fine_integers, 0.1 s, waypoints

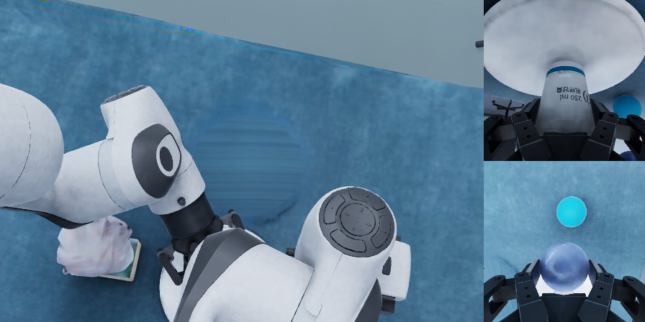R 299 -101 164, -1 -1 -100, -100 0 1, 58. L 300 41 69, -56 -49 -67, 64 -77 3, 60. Camera 141 -24 1003, 36 7 -93, 18 -98 0
29868,-10051,16363,22153,-22162,2,5828,30017,4081,6908,24675,8778,-10846,6008

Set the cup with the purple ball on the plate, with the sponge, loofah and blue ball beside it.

29886,-10013,16350,22254,-22237,-55,1841,29971,4476,6170,24809,9027,-11094,2025
